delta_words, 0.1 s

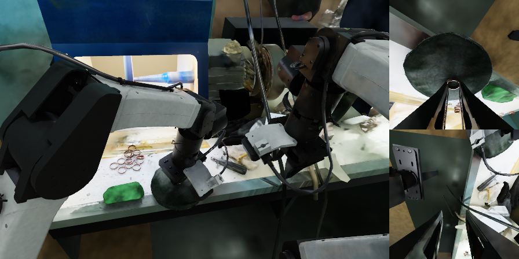R 213 358 302, 1 100 0, -33 1 94, 44. L 0 510 364, -11 99 7, -71 -3 -70, 22. Camera 549, 6 67 74, 100 -9 0

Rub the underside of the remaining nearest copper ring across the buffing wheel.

R open 1 L right 3 down 4 away 2 tipaway 0 close 3
